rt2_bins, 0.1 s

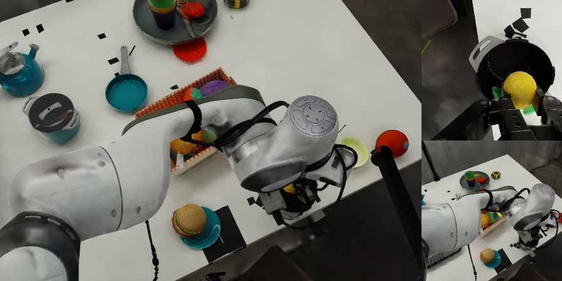R 261 -381 138, -3 -10 -99, 97 -26 0, 29. Camera 115 -58 1040, 34 -23 -91, -57 -82 0

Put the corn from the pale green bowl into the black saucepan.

0 127 127 117 128 128 128 255
